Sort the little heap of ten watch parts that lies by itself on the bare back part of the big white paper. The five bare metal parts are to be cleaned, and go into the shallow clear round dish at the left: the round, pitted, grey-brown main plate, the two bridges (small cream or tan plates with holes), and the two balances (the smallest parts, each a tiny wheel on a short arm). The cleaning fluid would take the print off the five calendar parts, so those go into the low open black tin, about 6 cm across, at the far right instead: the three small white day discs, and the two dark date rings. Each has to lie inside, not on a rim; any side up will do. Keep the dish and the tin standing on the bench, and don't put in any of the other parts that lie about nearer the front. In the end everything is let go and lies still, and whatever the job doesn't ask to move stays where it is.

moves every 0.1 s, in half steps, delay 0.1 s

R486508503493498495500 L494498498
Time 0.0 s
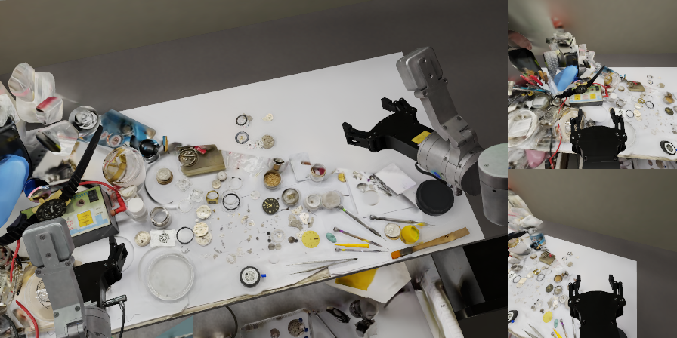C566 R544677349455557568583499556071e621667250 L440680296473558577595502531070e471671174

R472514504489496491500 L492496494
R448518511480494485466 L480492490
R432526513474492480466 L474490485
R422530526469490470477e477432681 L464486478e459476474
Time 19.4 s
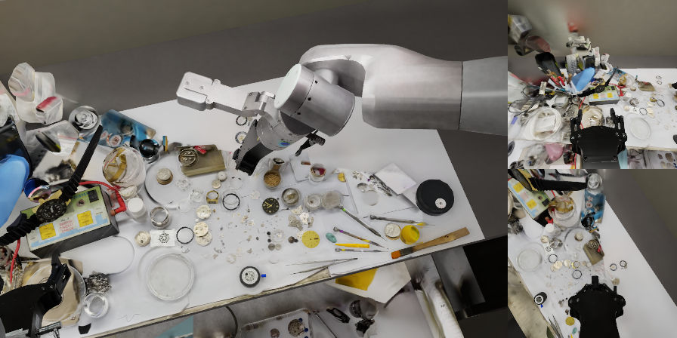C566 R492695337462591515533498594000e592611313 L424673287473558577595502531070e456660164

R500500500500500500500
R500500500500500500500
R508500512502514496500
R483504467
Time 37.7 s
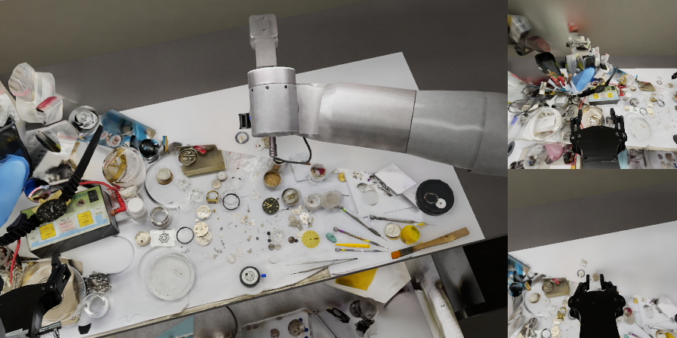C566 R504700358499591541600499503026e579625308 L424673287473558577595502531070e456660164

R456528506e443520470
R481520499
R491508496
R494500498
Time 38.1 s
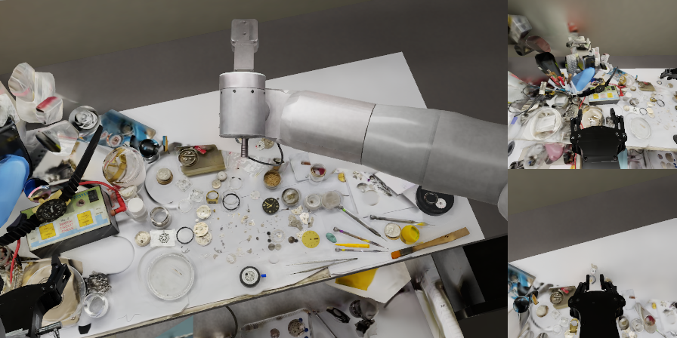C566 R497704360501591541600500499026e568627303 L424673287473558577595502531070e456660164

R494500498
R494500498
R494498500
hold
hold
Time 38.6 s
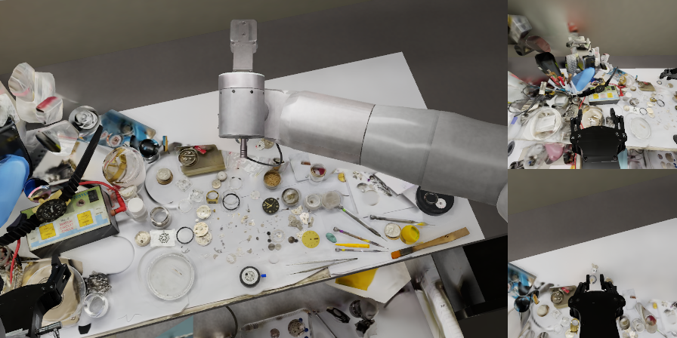C566 R497705360500591541600500499026e568628303 L424673287473558577595502531070e456660164

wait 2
R500506506
R499512513
R499520519
R498526521
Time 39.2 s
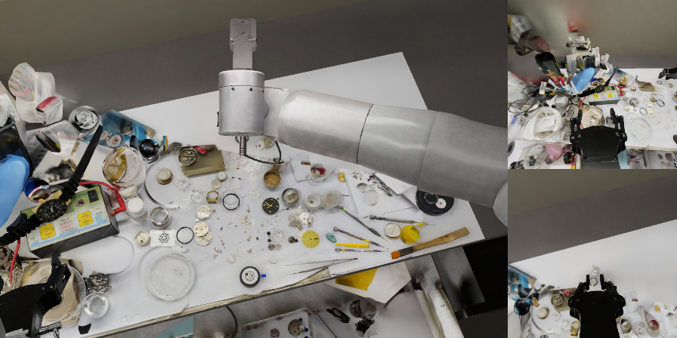C566 R496706362500591541600501499026e566628302 L424673287473558577595502531070e456660164

R500524515
R501520509
R501514503
R503512499
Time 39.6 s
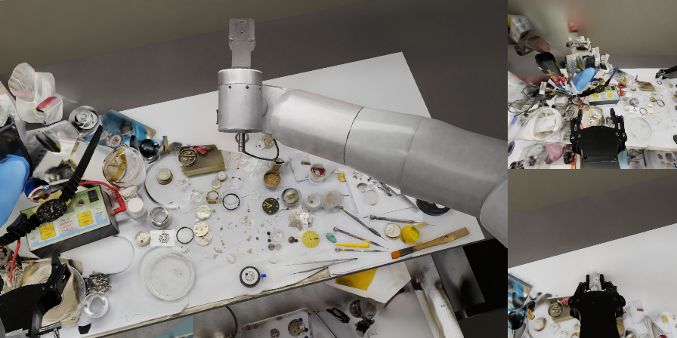C566 R496710365500591541600501499026e562628300 L424673287473558577595502531070e456660164

R503510499
R503510497
R504510495
R504512495
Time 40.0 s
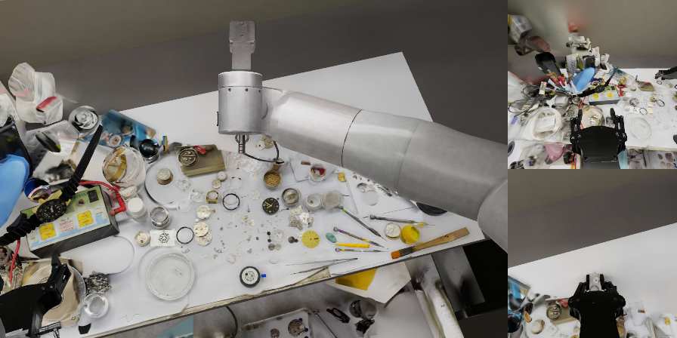C566 R496711365500591541600501499026e561628299 L424673287473558577595502531070e456660164

R504514495498500499474
R504514495498500499474
R503512493498500499486
R503512493498500499487
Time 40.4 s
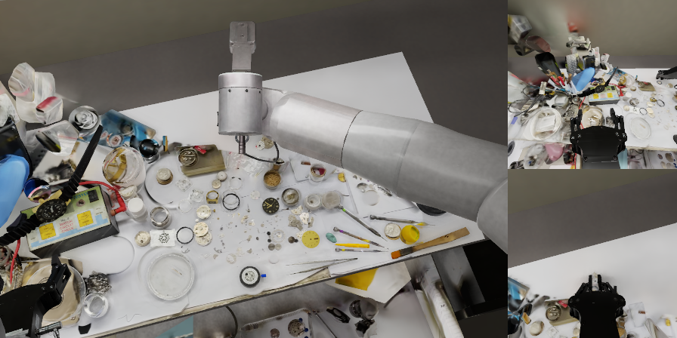C566 R496712365500591541600501499014e561628299 L424673287473558577595502531070e456660164

R502500496498500499487
R499490497498500499487
R500476494
R502462494
R508456486
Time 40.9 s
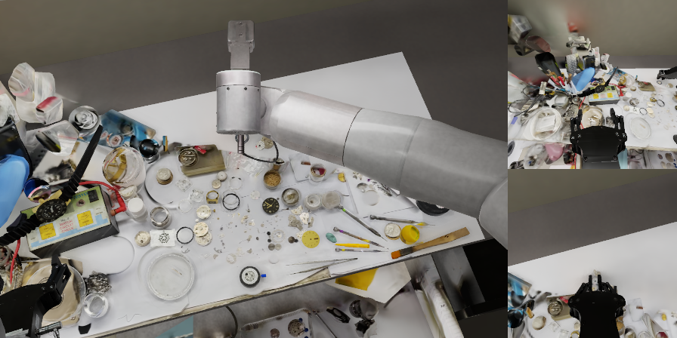C566 R496709363501592540600500499014e563628300 L424673287473558577595502531070e456660164

R510456476e546506519
R509468478e536508513
R506484481
R506496492
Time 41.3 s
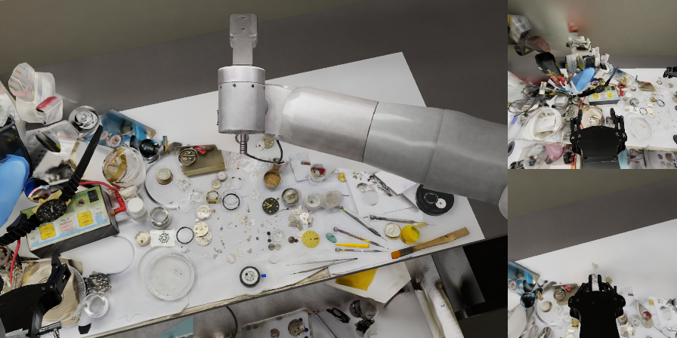C566 R497701359500591541600500499014e569628303 L424673287473558577595502531070e456660164

R503500497
R504502500
R504502500
hold
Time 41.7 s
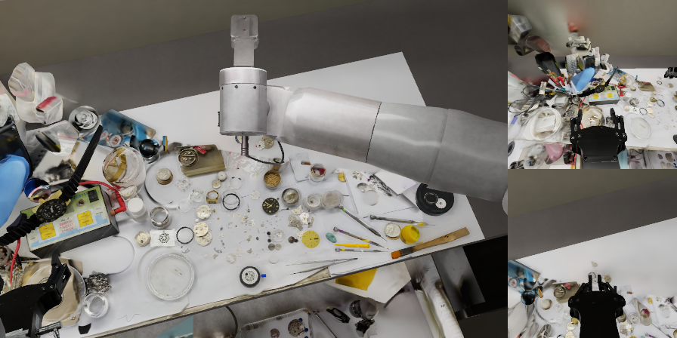C566 R497701359500591541600500499014e571628304 L424673287473558577595502531070e456660164

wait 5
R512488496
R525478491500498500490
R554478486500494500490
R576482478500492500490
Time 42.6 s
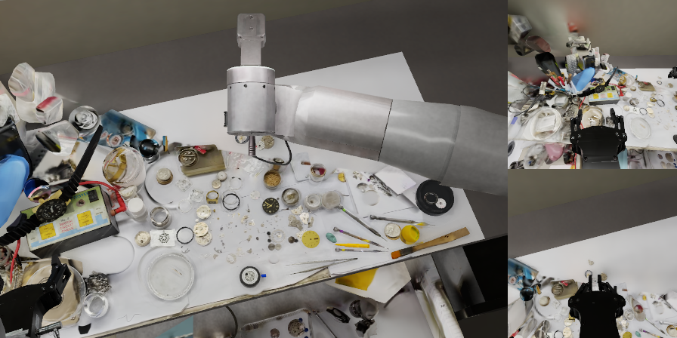C566 R501698357500591540600500500014e577628306 L424673287473558577595502531070e456660164

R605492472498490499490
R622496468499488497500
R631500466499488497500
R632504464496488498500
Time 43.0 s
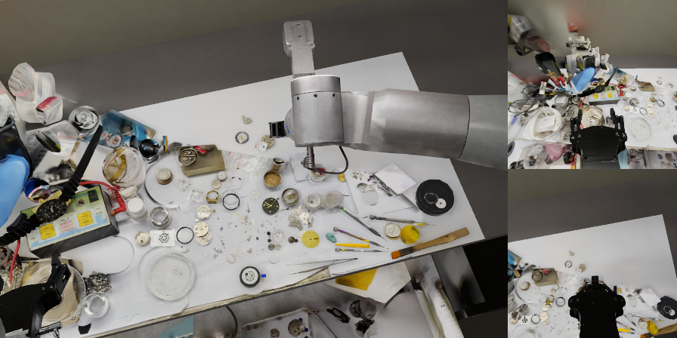C566 R523695349496592539600500509000e599626309 L424673287473558577595502531070e456660164

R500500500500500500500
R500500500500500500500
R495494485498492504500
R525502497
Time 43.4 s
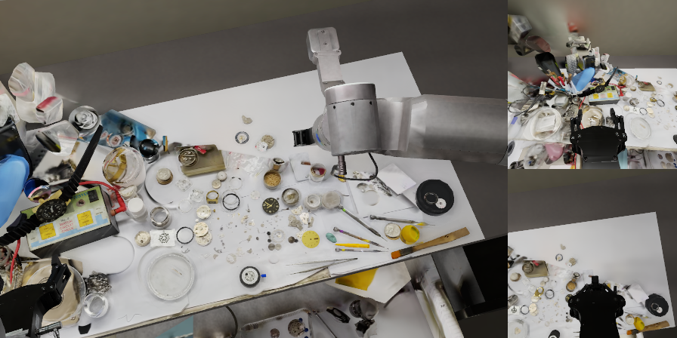C566 R529696348495592538599501511000e608625309 L424673287473558577595502531070e456660164

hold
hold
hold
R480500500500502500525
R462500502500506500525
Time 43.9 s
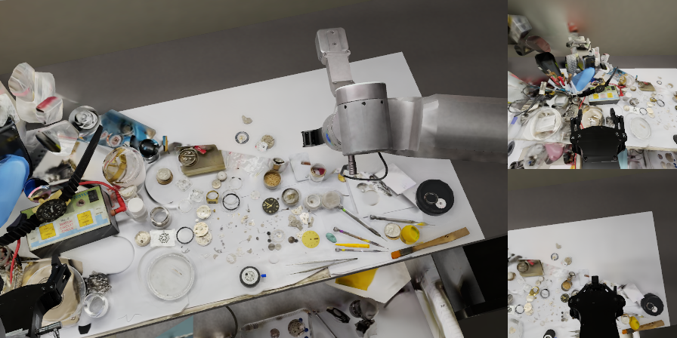C566 R529696348495592538599501511002e609625309 L424673287473558577595502531070e456660164

R429502503498512499520
R406504507496516498505
R403516509498516499500
R411532506498516499500
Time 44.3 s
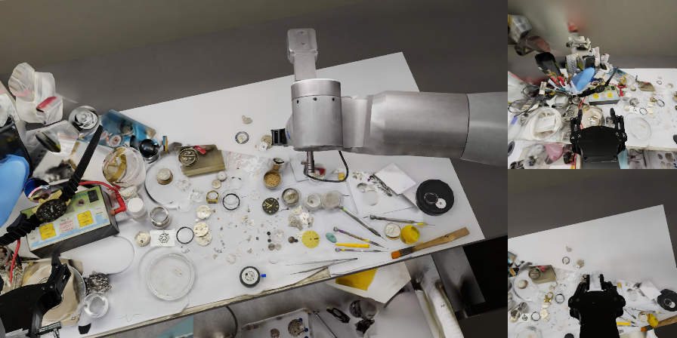C566 R516698348499593536600500502025e594624310 L424673287473558577595502531070e456660164

R440540499496510498500
R460536496498506499500
R485522500e476520486
R496510498e490516492
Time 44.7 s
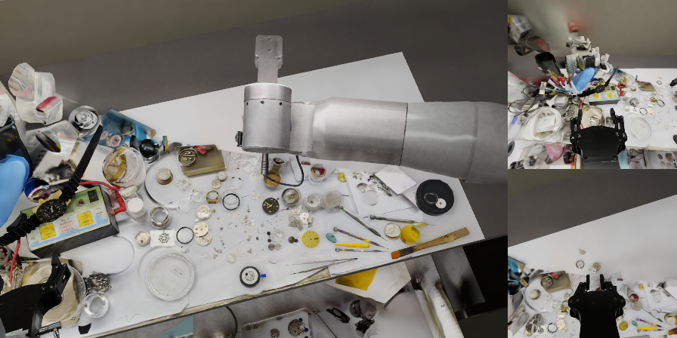C566 R505704349501594535600500495025e580627307 L424673287473558577595502531070e456660164

R500504496
hold
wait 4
R501506507
R502512512
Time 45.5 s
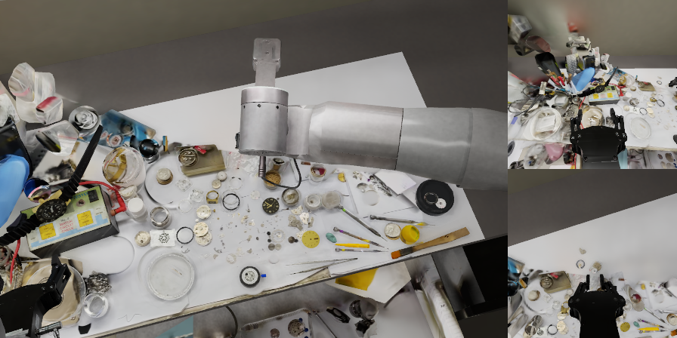C566 R505705349502594534600500494025e579628306 L424673287473558577595502531070e456660164

R502520516
R501524518
R503524514
R501520507e491518490
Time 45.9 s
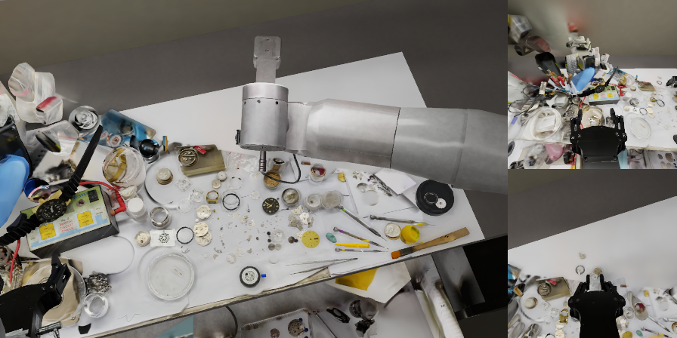C566 R505708352502594535600500494025e577629306 L424673287473558577595502531070e456660164

R501514503e496518490
R500512496
R501508498
R498504499
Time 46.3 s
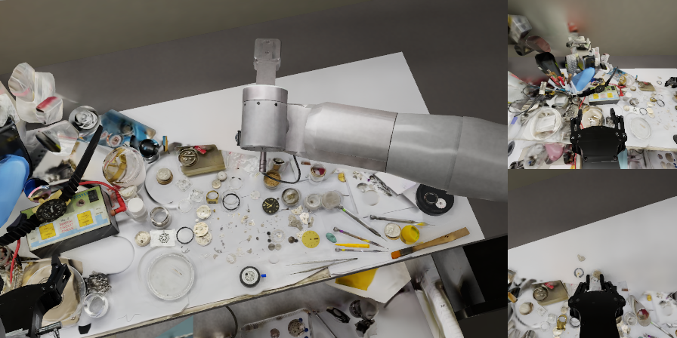C566 R505710353502594535600500494025e576631304 L424673287473558577595502531070e456660164

R498502499500500500475
R498500499500500500475
R500500500500500500486
R500500500500500500487
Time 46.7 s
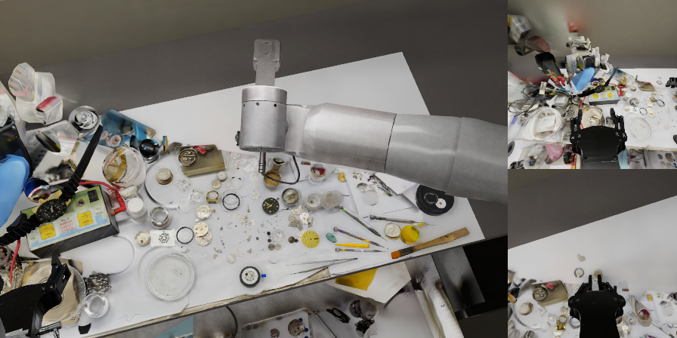C566 R505711353502594534600500494014e577631304 L424673287473558577595502531070e456660164

R500500500500500500487
R500500500500500500487
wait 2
R500498500
R500494500
R502478496
R503464493
R505456487
R507454479
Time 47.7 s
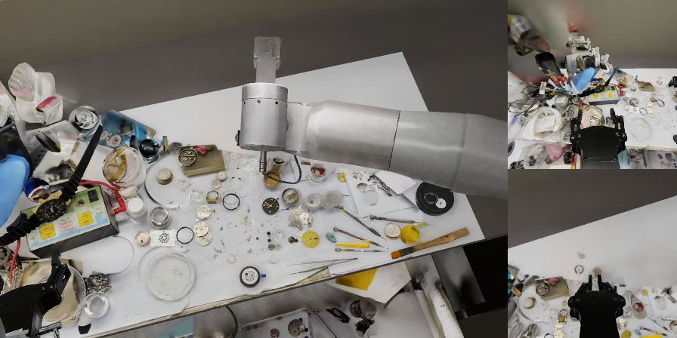C566 R505706351503594534600499494014e578630305 L424673287473558577595502531070e456660164

R505466483
R509474495
R507486499
R503494503
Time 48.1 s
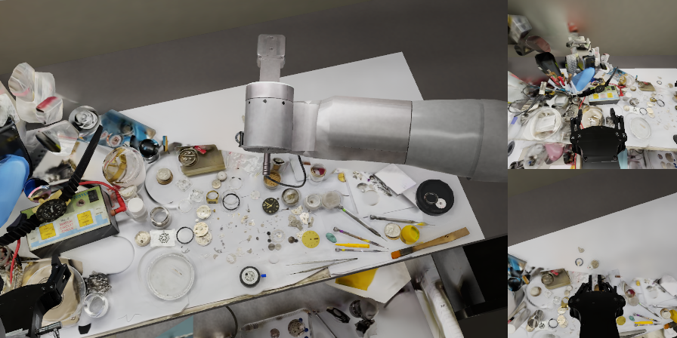C566 R506701348502594534600500494014e581626308 L424673287473558577595502531070e456660164

hold
hold
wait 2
R516490498
R529480493500498500490
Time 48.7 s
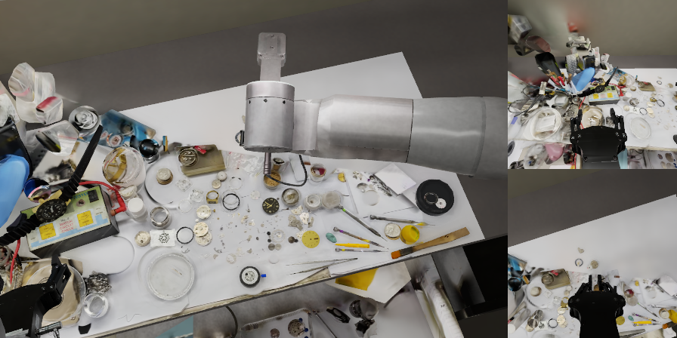C566 R507700348502594534600500494014e583624309 L424673287473558577595502531070e456660164

R560476492500492500490
R583480489500488500490
R611490483501486498490
R627498477501486498490
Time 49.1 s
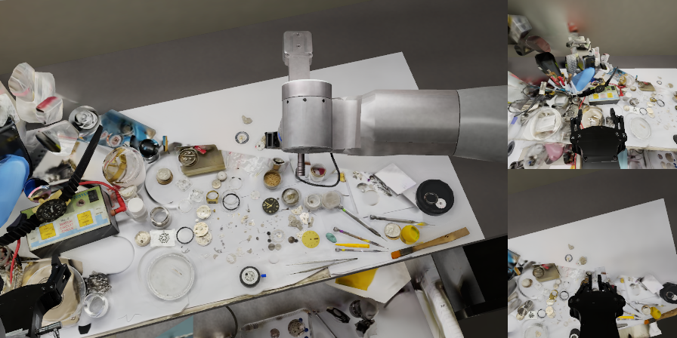C566 R521696344499594534600500502014e600620310 L424673287473558577595502531070e456660164

R635504472500484500490
R637504473500484500490
R640502471499486497490
R640502471499486497490
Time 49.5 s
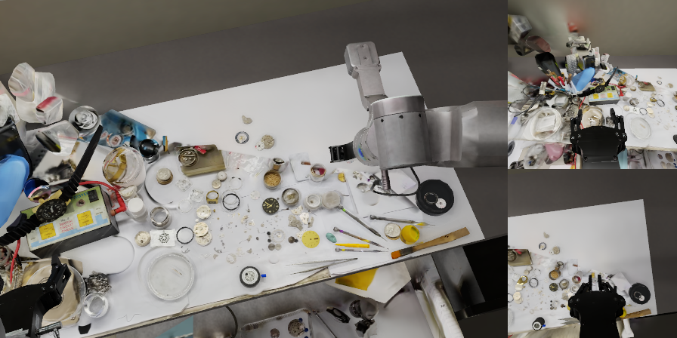C566 R547696339495594534599500514014e626616304 L424673287473558577595502531070e456660164

R635508472500486500490e625472424
R635514472499486497490e615468416
R616532472499488497490
R591544479499492497490
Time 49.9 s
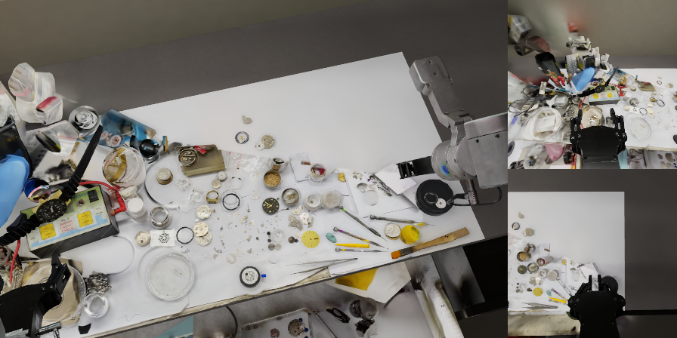C566 R568698335491594534597501525014e645611293 L424673287473558577595502531070e456660164

R562546480
R540536486
R518520494
R510508496
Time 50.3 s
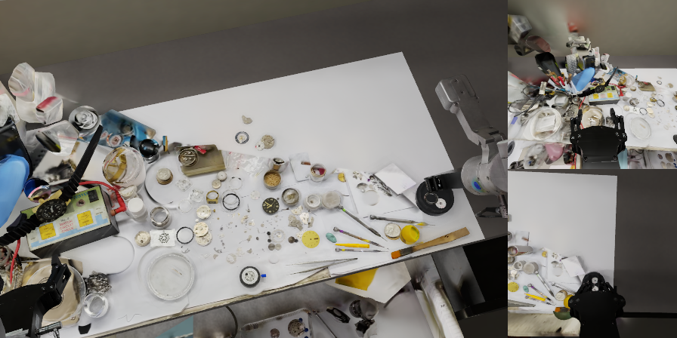C566 R578705332491594533596500528014e652608287 L424673287473558577595502531070e456660164

hold
hold
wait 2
R500500500500500500514
R500500500500500500511
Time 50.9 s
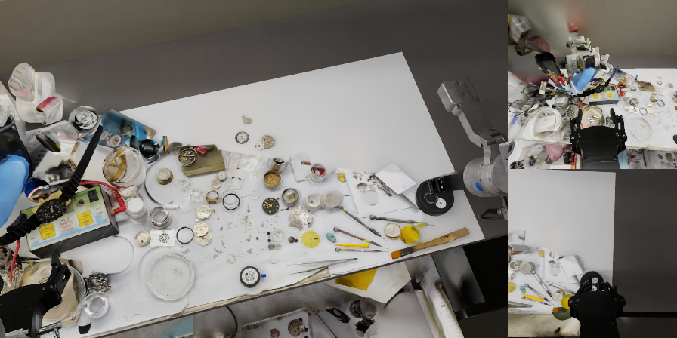C566 R579705332491594533596499527015e652608287 L424673287473558577595502531070e456660164

R492484503500498500508
R484468506
R454454522502492501500
R430450532501486503500
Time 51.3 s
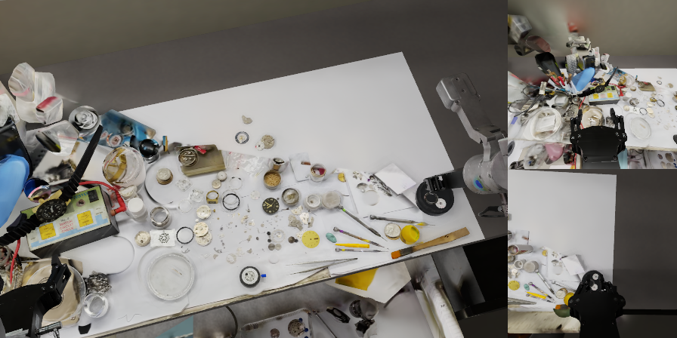C566 R576701333491594532596499529024e649609289 L424673287473558577595502531070e456660164

R396464546501482503500
R382478555502480501500
R367488553501478503500
R365492554501478503500
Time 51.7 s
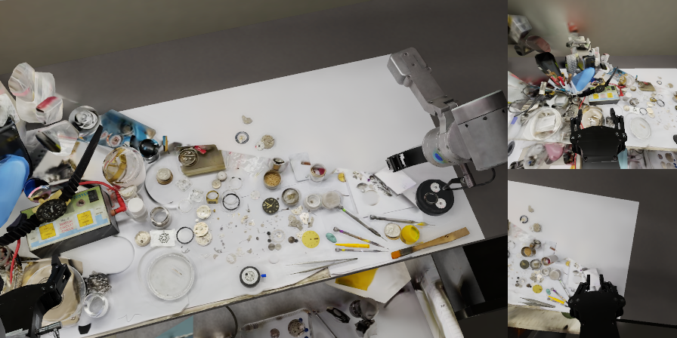C566 R559697340487595530592499540024e639613298 L424673287473558577595502531070e456660164

R366494552502478501500e392540552
R366494552502478501500e387538542
R368498547499480502500
R368498547497480501500
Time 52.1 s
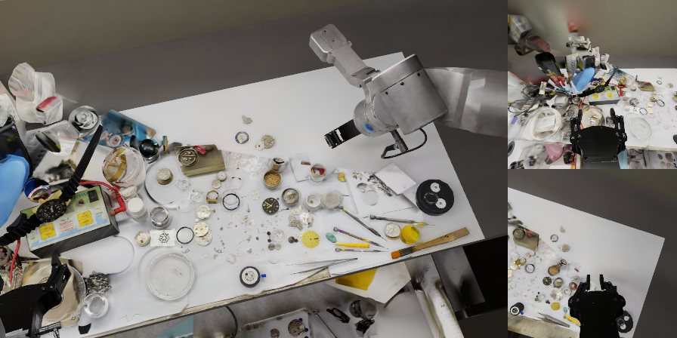C566 R534697351483594528584499554024e618619308 L424673287473558577595502531070e456660164

R367496549499480502500
R370502548500480500500
R394520536500482500500
R412530530500486500500
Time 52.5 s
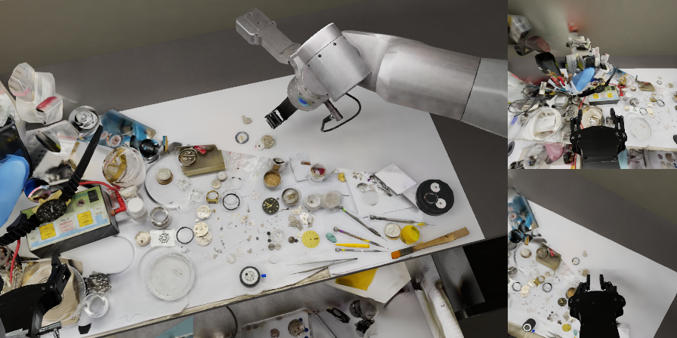C566 R506699362477594524574500567024e592620311 L424673287473558577595502531070e456660164

R447534519499494497500
R465528511
R483516504
R494504500
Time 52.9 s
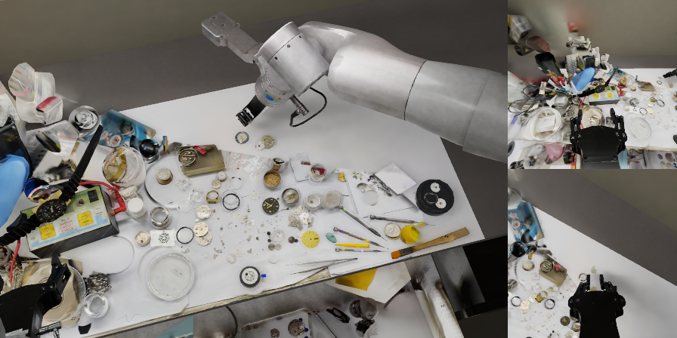C566 R499704364478595523573500569024e578621309 L424673287473558577595502531070e456660164

hold
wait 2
R494506504
R491514507
R487520510
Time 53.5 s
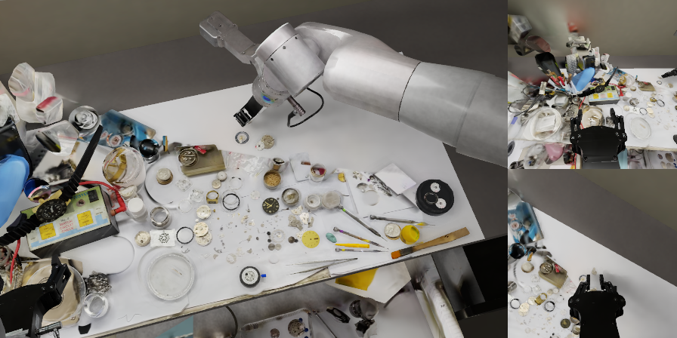C566 R498706365478595523573500569024e575621308 L424673287473558577595502531070e456660164

R487524510
R491524507
R493520506
R497514503
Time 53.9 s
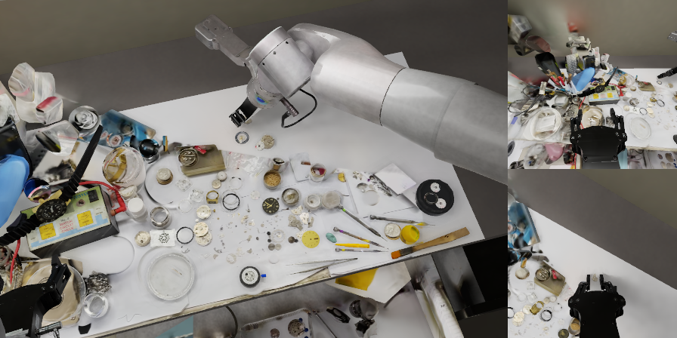C566 R496710367478595523573500569024e570622306 L424673287473558577595502531070e456660164

R498510499
R501508498
R502508496
R502508496
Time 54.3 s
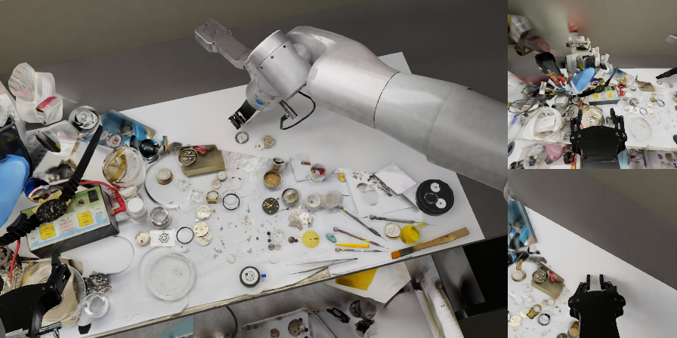C566 R496711367478595524573500569024e568623305 L424673287473558577595502531070e456660164

R504510495
R504512495500500500477
R504514495500500500477
R501510492497500501487
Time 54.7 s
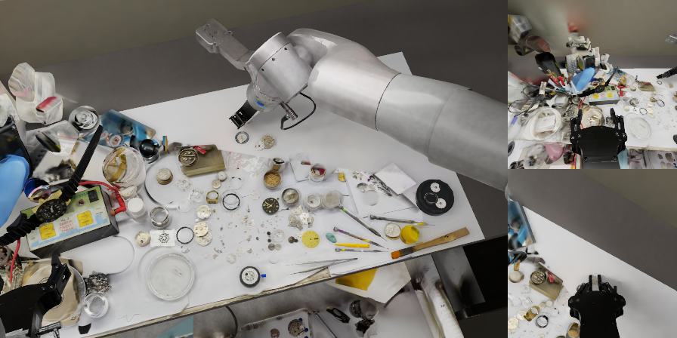C566 R496712368478594525573499569013e569623305 L424673287473558577595502531070e456660164

R501510492498500499488e497494501
R500500494498500499488e497490503
R499490497
R500474494
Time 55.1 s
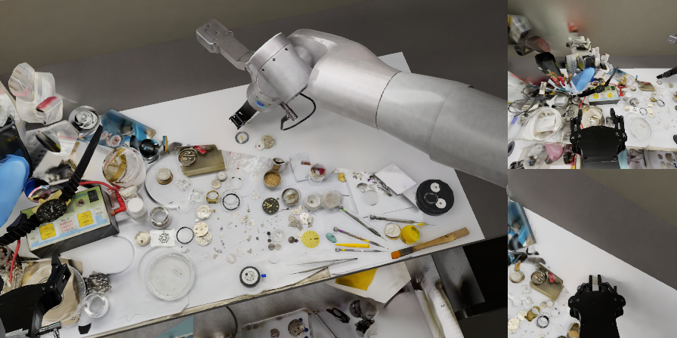C566 R496712367478594524573500568013e570621306 L424673287473558577595502531070e456660164

R502460494
R505454487
R508452480
R508464482
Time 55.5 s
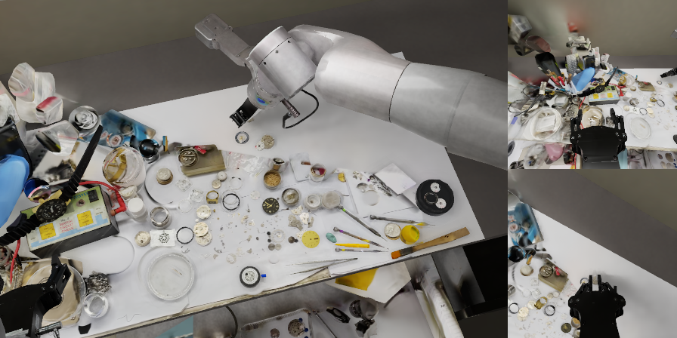C566 R497705364478595524573499568013e574620308 L424673287473558577595502531070e456660164

R507474488
R504488495
R500492500
R499496502
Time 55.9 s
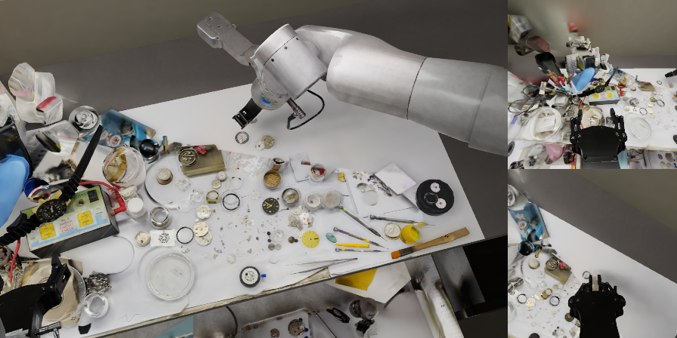C566 R498701362478595524573499569013e579618310 L424673287473558577595502531070e456660164

R499496502
R499496502
R499496502
hold
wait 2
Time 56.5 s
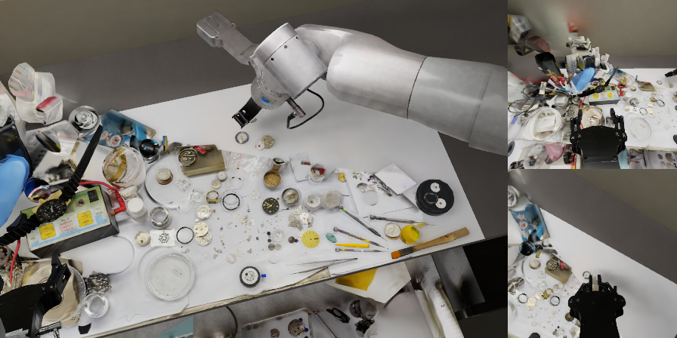C566 R498701362478594524573500569013e580618310 L424673287473558577595502531070e456660164

hold
R495488487
R488478471500498500490
R469474439501494503490
R460478418501492503490
R448490390500488504490
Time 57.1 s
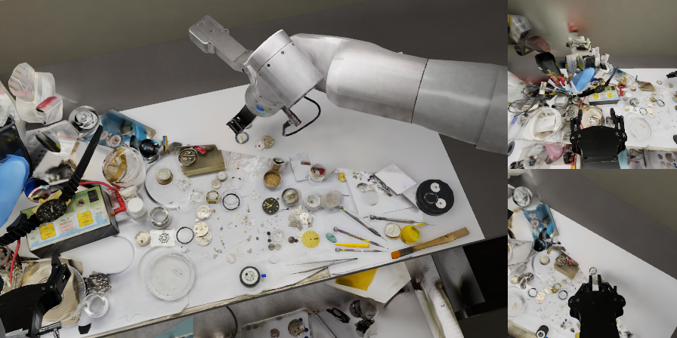C566 R495697355477594524572499570013e581618310 L424673287473558577595502531070e456660164

R444500375502486505490
R441506365501486503490
R440504362501486503490
R438504362501484503490
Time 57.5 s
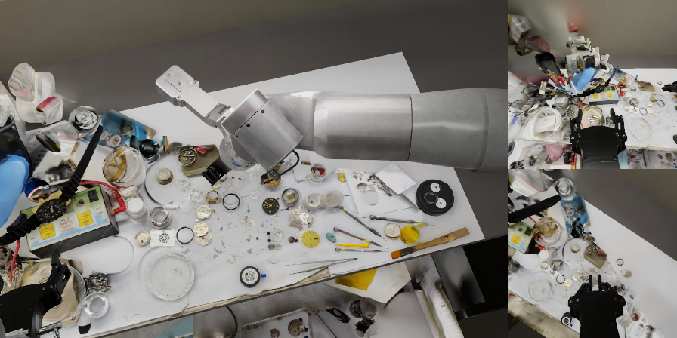C566 R484695332473593525567500575013e579621309 L424673287473558577595502531070e456660164

R441506361501484503490
R440512362500486504490e450534470
R442520363500486504490e446536464
R453540385501488503490
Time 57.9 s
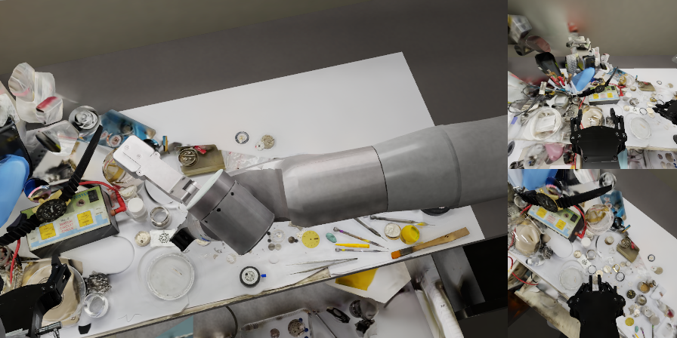C566 R471697304468592524559500581013e570626304 L424673287473558577595502531070e456660164

R463556407502488501490
R482556440
R490546461
R497526481
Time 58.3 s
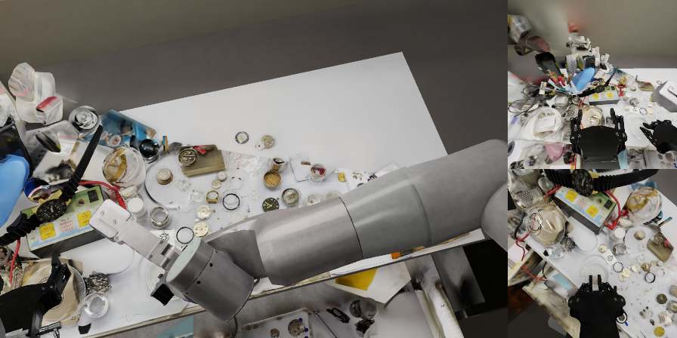C566 R466705292466591523555499583013e563631299 L424673287473558577595502531070e456660164

R499510487
R500502496
R500502496
R500502496
R500502496
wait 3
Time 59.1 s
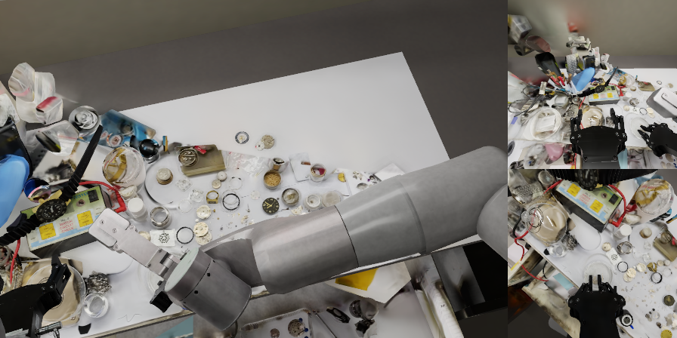C566 R465707290466591523555500584013e562632298 L424673287473558577595502531070e456660164

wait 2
R500500500500502500514
R500500500500502500514
R504484506498498499511
R508466512498494499500
R519446543501486498500
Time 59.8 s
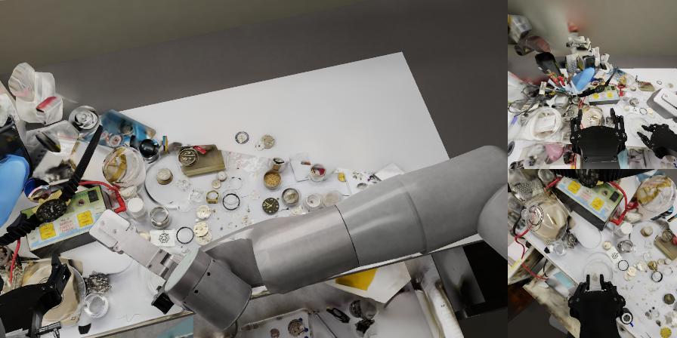C566 R466706290467592521554500584025e563631299 L424673287473558577595502531070e456660164

R531438561500478496500
R549452596500472494500
R562470617501466492500
R574486630502466490500
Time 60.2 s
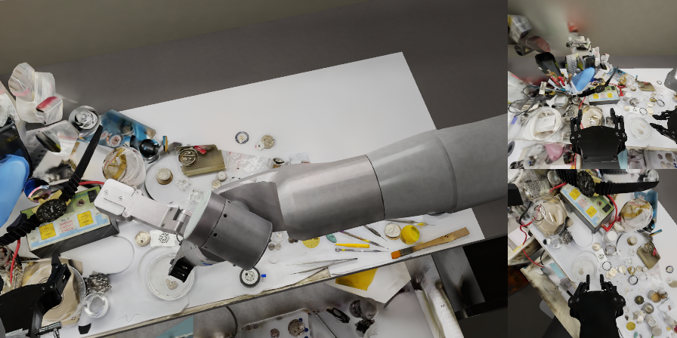C566 R473697302467593513536500593025e571623306 L424673287473558577595502531070e456660164

R577494632500468489500
R578498630500470489500e533416525
R580496631501466487500e514400519
R583494643504462486500e498408510
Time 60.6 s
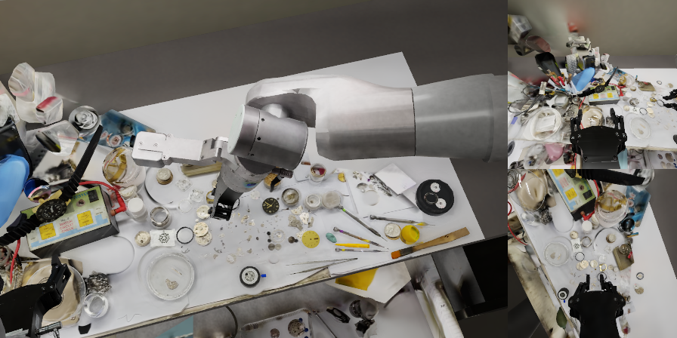C566 R486698322470595503512500599025e580613311 L424673287473558577595502531070e456660164

R587494651504460486500e487432501
R581512633504464486500e474468496
R567528610503468488500
R540532566503486493500
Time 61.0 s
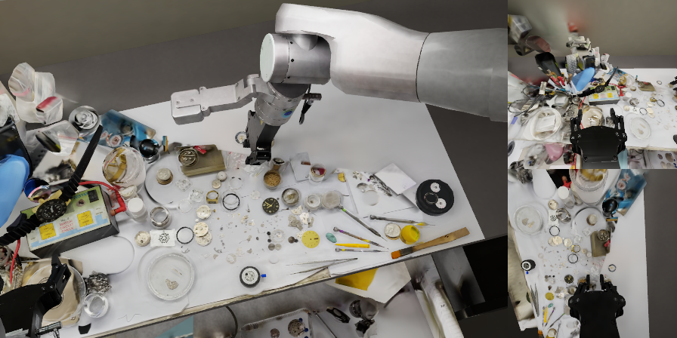C566 R500700346477597496486500599025e578603312 L424673287473558577595502531070e456660164

R519532532
R507520509
R503508503
hold
